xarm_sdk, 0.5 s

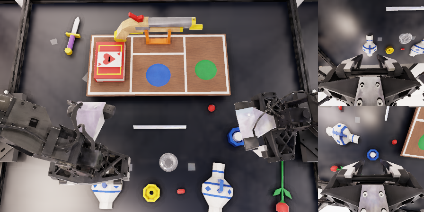R -25 -226 61, -5 26 -96, 99 15 -1, 60. L -125 136 100, -18 -1 -98, -2 -100 1, 51. Camera -131 -2 693, 27 1 -96, 0 -100 -1
right.set_servo_cartesian([-24.7, -226.0, 61.0, -179.2, -15.4, 98.2])
right.set_gripper_position(845)
left.set_servo_cartesian([-125.5, 136.3, 100.0, 179.3, 10.1, -1.0])
left.set_gripper_position(727)

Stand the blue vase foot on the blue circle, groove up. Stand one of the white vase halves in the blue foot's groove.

right.set_servo_cartesian([-25.0, -214.8, 33.3, -179.2, -15.3, 98.1])
right.set_gripper_position(850)
left.set_servo_cartesian([-128.7, 136.8, 79.1, 179.8, 10.3, -1.2])
left.set_gripper_position(428)
